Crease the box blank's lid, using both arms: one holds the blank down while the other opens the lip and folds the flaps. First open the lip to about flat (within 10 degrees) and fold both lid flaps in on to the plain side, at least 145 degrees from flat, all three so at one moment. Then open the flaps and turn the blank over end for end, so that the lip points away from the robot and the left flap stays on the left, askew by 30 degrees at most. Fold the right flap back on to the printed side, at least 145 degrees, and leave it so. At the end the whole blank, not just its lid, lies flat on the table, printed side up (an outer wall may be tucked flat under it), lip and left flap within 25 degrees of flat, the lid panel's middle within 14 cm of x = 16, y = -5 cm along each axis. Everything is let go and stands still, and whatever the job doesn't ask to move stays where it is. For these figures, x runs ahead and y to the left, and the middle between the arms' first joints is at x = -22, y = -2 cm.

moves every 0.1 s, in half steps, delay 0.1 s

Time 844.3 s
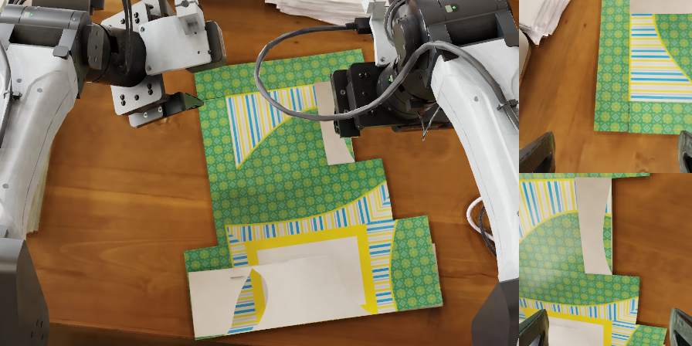C579 R534710302480598494597521513078 L484713319556581516519506402077

R507470487 L526444479507510487500
R503476488 L530448481508510485500
R503476490 L532446485508510485500
R503476492 L532446487508508485500
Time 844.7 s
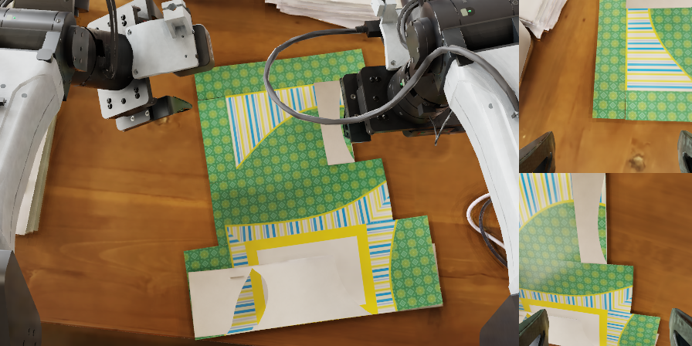C579 R535708301480598493597521513078 L482712317556581516518506402077

R502480496 L527448491507506487500
R500488498 L521460494507506489500
L514478498503504492500
L508494501
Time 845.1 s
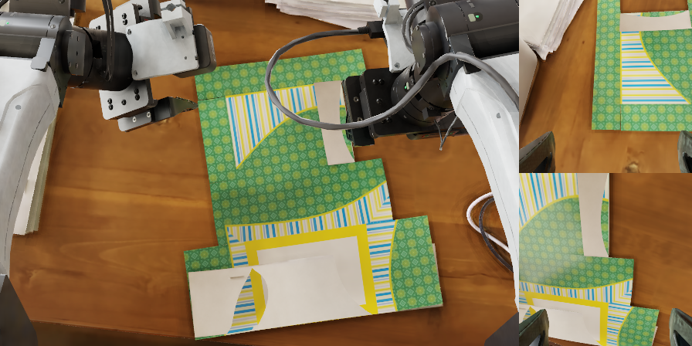C579 R536705300480598495597521515078 L484705316561578517517509402077

hold
L502502504
L499502506
L499502506
L497504506
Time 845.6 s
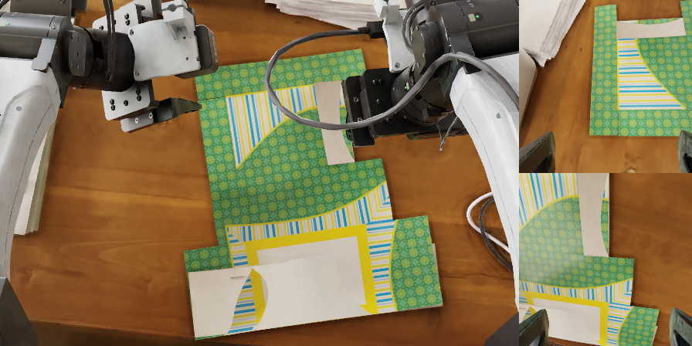C579 R536705300480598495597521515078 L485704316562577517516509402077

L498506502
L498508500
L498508500
L498508500
L498508500
L498506500
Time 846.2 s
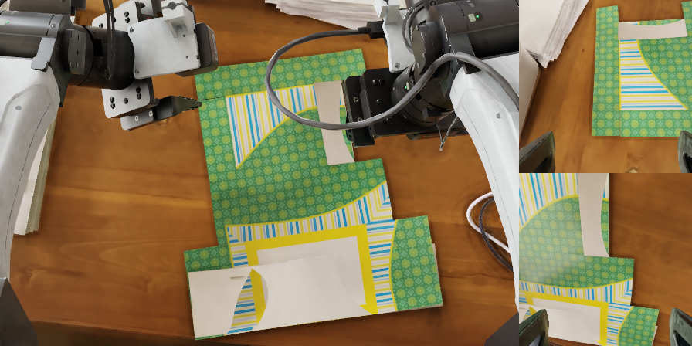C579 R536705300480598495597521515078 L485704316562577517516509402077

L498504500
hold
hold
hold
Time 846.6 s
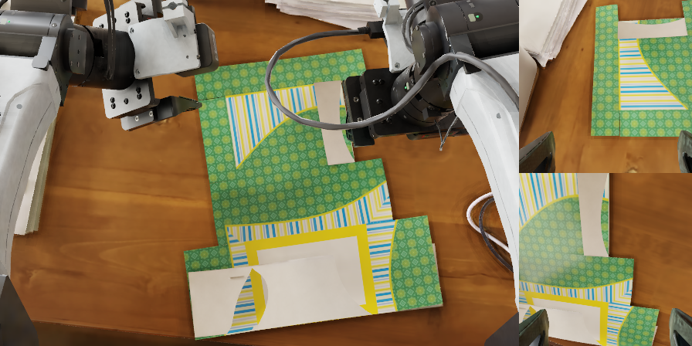C579 R536705300480598495597521515078 L485704316562577517516508402077

hold
hold
hold
hold
